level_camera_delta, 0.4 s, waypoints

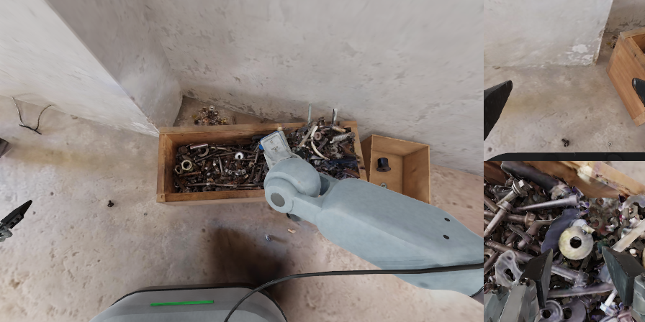R 135 648 206, 16 87 47, 87 -35 35, 47. L -485 471 59, 19 56 81, 97 0 -23, 101. Camera 868, 0 96 27, 100 0 0

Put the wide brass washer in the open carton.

R503518510500500500501
